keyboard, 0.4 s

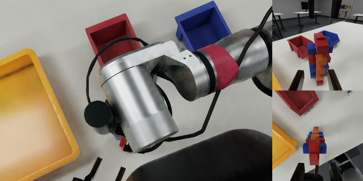R -3 744 90, 0 100 0, 97 0 -25, 43. L -56 834 5, 38 22 90, 92 -1 -38, 42. Camera 1000, 0 98 20, 100 0 0

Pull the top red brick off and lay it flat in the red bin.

R> a7 s2 e1 x1 L> d3 r1 s1 i2 e1 x1
